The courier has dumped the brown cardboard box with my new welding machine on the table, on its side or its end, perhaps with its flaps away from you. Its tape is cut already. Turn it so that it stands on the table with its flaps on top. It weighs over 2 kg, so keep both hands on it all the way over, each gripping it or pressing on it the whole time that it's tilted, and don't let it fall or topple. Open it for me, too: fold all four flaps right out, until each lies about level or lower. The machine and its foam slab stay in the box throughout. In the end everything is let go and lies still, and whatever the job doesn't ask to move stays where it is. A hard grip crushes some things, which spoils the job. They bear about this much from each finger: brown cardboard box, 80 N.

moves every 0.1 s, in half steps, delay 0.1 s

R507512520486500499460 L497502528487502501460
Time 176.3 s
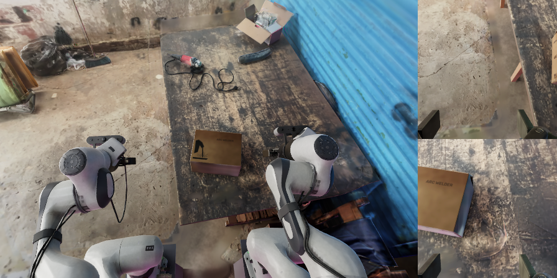C556 R571705367495588546600502507088e563655219 L407705357497588547600500506088e432657210

R517522539469500499460 L497506557473506500460
R518522543467500498460 L495504563471506499460
R521528558463500499460 L505512583466510498460
R519534568461498501460 L514522598462512495460
R516538570460496503460 L521528602463514493460
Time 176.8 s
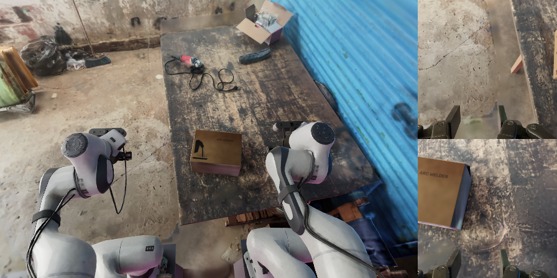C556 R573711374496595531600503506026e564644234 L407707367499594534600500503030e428644226

R510542568461494507466 L529536602463516491462
R504544569463492510482 L533542601466516488478
R499546566466490514492 L537544595469516484492
R494530552474492512500 L530530573477512486500
R492532550478492515500 L533532568479512485500
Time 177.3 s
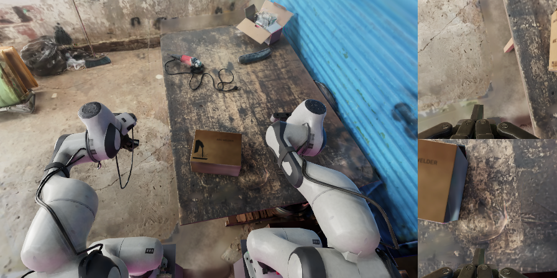C556 R575720383491599512599508507000e566633256 L411716381505598517600496496000e424632250

R488534549477494517500 L538536565479512483500
R486538548477492519500 L545542568478514480500
R488530540482494516500 L536532556483512484500
R487534544482494516500 L539540561483512484500
R483540545481494520500 L543544560482512479500
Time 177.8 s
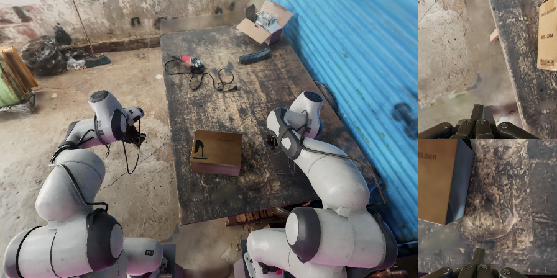C556 R574729389483599500598516509000e568630274 L417724390514599506599487490000e423629270

R483544547480492522500 L551550564481512477500
R486534540485494519500 L539538553484510482500
R488538542485494519500 L542544555486510482500
R483540543484494523500 L549546555485510478500
R479544544484494525500 L556550557484510473500
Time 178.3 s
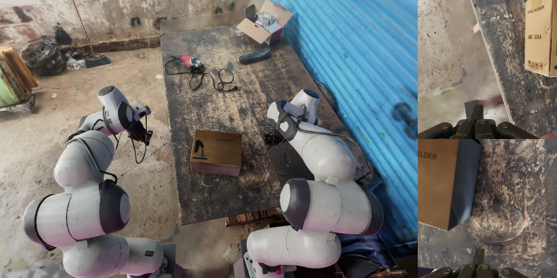C556 R572738394473596490595528509000e568630291 L425733398525597496596475486000e423631287

R484534539487494521500 L544540548487508478500
R484538541487494521500 L546544550489508479500
R482540541488496526500 L552546549487510476500
R479544544487496530500 L562550552486510472500
R487534538490496524500 L549540545489508477500
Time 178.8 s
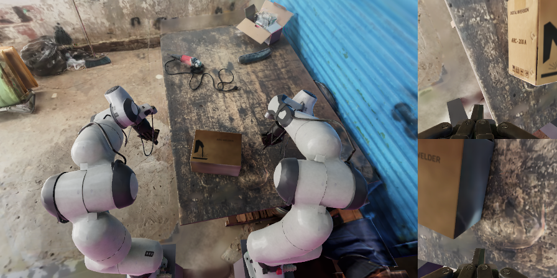C556 R568747399460590481590542508000e568635307 L433743405538592487591460485000e424636303

R489538538490496524500 L552544548490508475500
R486540540491498529500 L561546547491508471500
R480542542490498535500 L568548549489508467500
R487530536493498527500 L552536541492506473500
R484534539493500529500 L551540543491504471500
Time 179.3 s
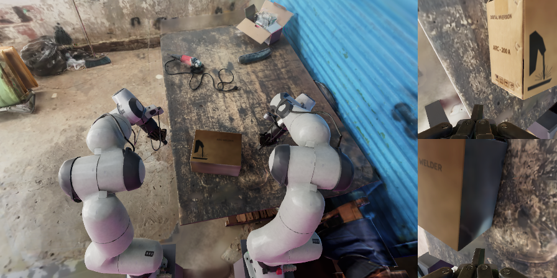C556 R566756403447581475583556506000e569642321 L443753411550584479583446484000e424644317

R478536542494500534500 L557540545492504465500
R473534543495500536500 L559538545490502463500
R472540547495502540500 L564544548491502459500
R471542551496502544500 L570546552490502454500
R477534546497502540500 L561538547493500459500
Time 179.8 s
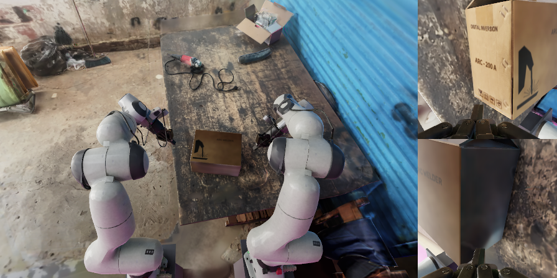C556 R561764408432568473570571502000e573652333 L454762416566571474570430488000e422654329

R476534550498504543500 L562538552494498455500
R474534556501506548500 L563536556493496451500
R481520547501506537500 L547520544495498460500
R482520549502508542500 L544522548496496458500
R482516549504510544500 L543518551498492456500
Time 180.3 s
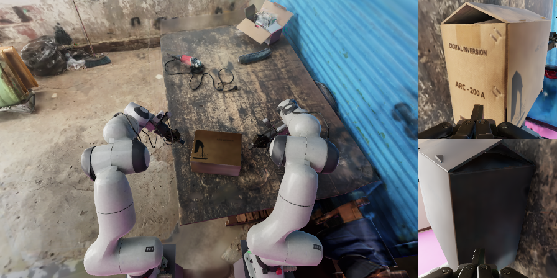C556 R557772414417550475552585498000e580665344 L464770423581552473552415493000e418669340

R483506543503508538500 L537510544499492463500
R490508543506508536500 L532512545499492461500
R492506543506510536500 L527508541499492463500
R492502543506510534500 L525504541501490463500
R494500535506508528500 L518502535501492469500
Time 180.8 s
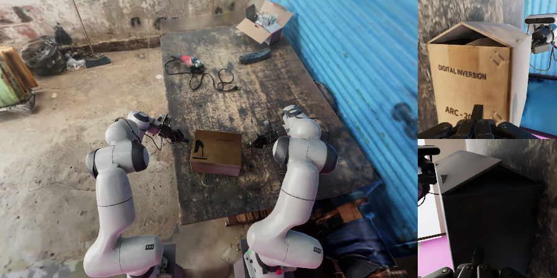C556 R554775420407532481533594496000e586676348 L470775428591534477534406497000e414681346

R498498533506508526500 L513500532501492471500
R499494531507508524500 L511496531500492473500
R499492531507508524500 L509494531502492476500
R499492529507508524500 L509494531502492476500
R501494529507508524500 L508496529502492476500
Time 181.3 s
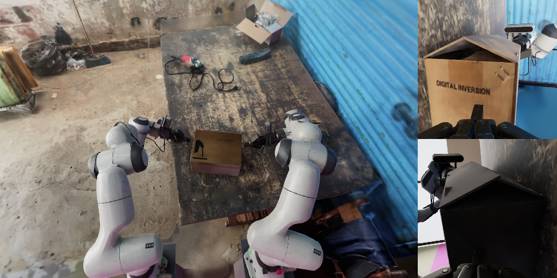C556 R553777423403521486522598496000e590684350 L471777432596522481523403499000e411690348

R501494529505508522500 L508496527502492476500
R503494523504506517500 L505494522501494480500
R502490519505504514500 L504490517502496484500
R502486517504502509500 L503486515503498488500
R501484515504502507500 L503482513502498490500
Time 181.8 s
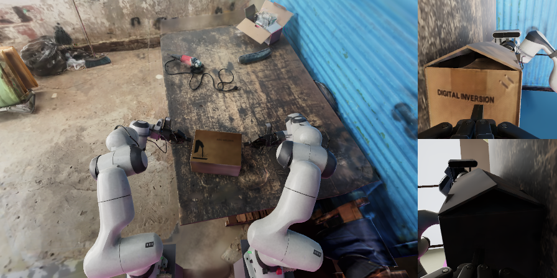C556 R553779425402514489515599497000e593689351 L472779434597515484515401500000e409695349

R501484515504502507500 L503482513502498492500
R501484513504502507500 L502482511502498492500
R502488509503502505500 L500488508501498494500
R502494507 L499494506
hold
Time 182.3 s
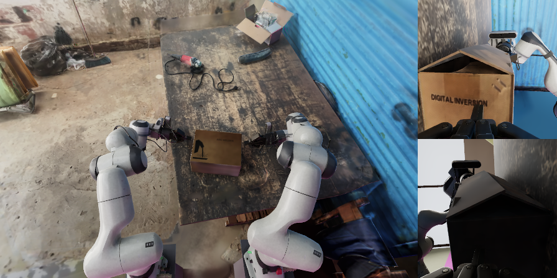C556 R553776427401512490513599498000e593689351 L472776435598513485513401499000e409696349

hold
hold
hold
hold
hold
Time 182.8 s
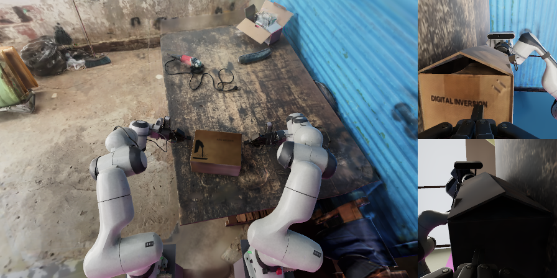C556 R553776427401512490512599498000e594690351 L472776436598512485512401499000e409697350

hold
R492498498 L511498496
R481496495 L524496495500504500500
R478494497 L528496494
R478496497 L528498494
R478498497498502500500 L524500493
R478498497 L522502495
R467494498498500501500 L531498491498504500500
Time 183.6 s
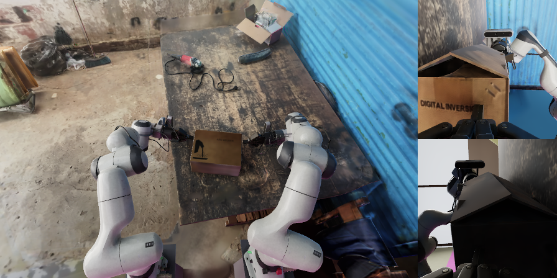C556 R551775427401510490510599499000e593690351 L476775435598510483510401498000e410697350

R455492498 L544494490
R439482498497498503500 L559484485497506495500
R429474497496498507500 L572474482496506493500
R426460491500496508500 L575460477500508492500
R426444484504496509500 L575444471502508490500
R421432477510496509500 L575432460509508490500
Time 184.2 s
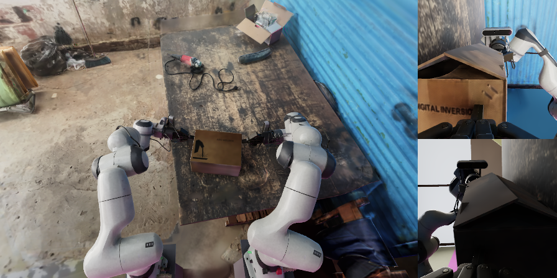C556 R549774428401509489509600500000e593689351 L478774435598510483509400498000e410696350

R417422468516494510500 L577422453515508487500
R414412457522494511500 L576410440522508487500
R412404446528492511500 L576404430528510488500
R409398433533492510500 L575398417532510487500
R408396422537490509500 L576394407536510488500
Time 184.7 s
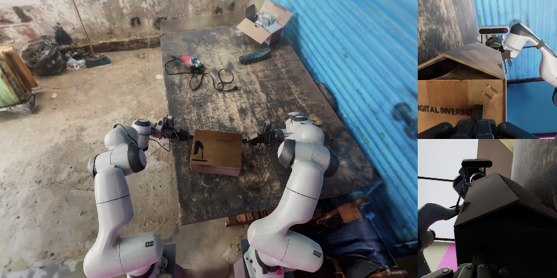C556 R548768424401508490506599516000e592682349 L477768430598508482505402482000e409689348

R409412435525490508500 L579410418525508490500
R409418427527490507500 L579414412527508492500
R408422420532490506500 L576418405531508491500
R409426406537490507500 L573422392535510490500
R410428396540488505500 L570426381539510491500
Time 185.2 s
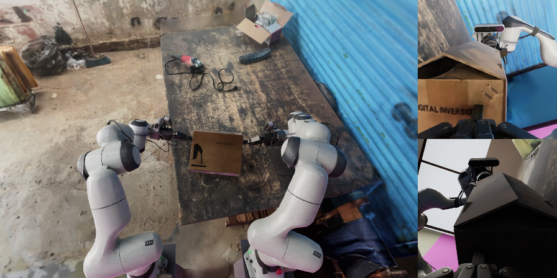C556 R547759415401507490503593537000e591670343 L476759422598508482500408461000e407676342

R414436387540488503500 L563434373539510493500
R415446381541486502500 L560442368541510493500
R419456376541486502500 L557452364540510495500
R419464374541486502500 L556460361540510495500
R420474372539488501500 L554468361540510495500
